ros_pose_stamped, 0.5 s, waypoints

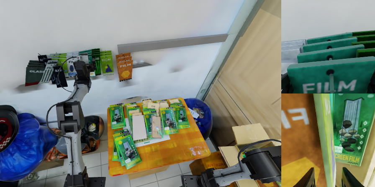R 43 -699 18, 6 -73 -68, 7 -67 74, 34. L 698 386 275, 98 21 -2, 21 -98 -7, 89. Camera -84 39 869, 63 -3 -77, -2 -100 2
right_pose: {position: {x: 0.0426, y: -0.6991, z: 0.0183}, orientation: {x: 0.914, y: 0.045, z: 0.012, w: 0.402}}
right_gripper: {position: 0.0339}
left_pose: {position: {x: 0.6979, y: 0.3863, z: 0.2754}, orientation: {x: -0.711, y: -0.050, z: -0.694, w: 0.098}}
left_gripper: {position: 0.0886}

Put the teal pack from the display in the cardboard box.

right_pose: {position: {x: 0.0407, y: -0.6743, z: 0.0595}, orientation: {x: 0.914, y: 0.046, z: 0.012, w: 0.404}}
right_gripper: {position: 0.0348}
left_pose: {position: {x: 0.6864, y: 0.3838, z: 0.2842}, orientation: {x: -0.713, y: -0.049, z: -0.692, w: 0.100}}
left_gripper: {position: 0.0829}
